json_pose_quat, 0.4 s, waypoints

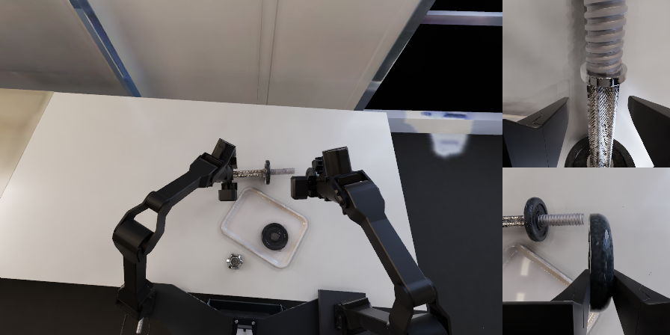R 352 -191 204, 46 13 -88, 13 -99 -8, 13. L 433 63 43, 35 -33 -88, 94 10 33, 48. Camera 58 -8 914, 43 2 -90, 7 -100 1
{"right": {"position": [0.352, -0.191, 0.204], "rotation": [0.053, -0.968, -0.056, -0.238], "gripper": 0.013}, "left": {"position": [0.433, 0.063, 0.043], "rotation": [0.246, 0.669, 0.701, 0.002], "gripper": 0.048}}

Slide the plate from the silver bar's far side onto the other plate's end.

{"right": {"rotation": [0.053, -0.968, -0.057, -0.239], "gripper": 0.000}, "left": {"position": [0.443, 0.056, 0.022], "rotation": [0.245, 0.669, 0.702, 0.003]}}
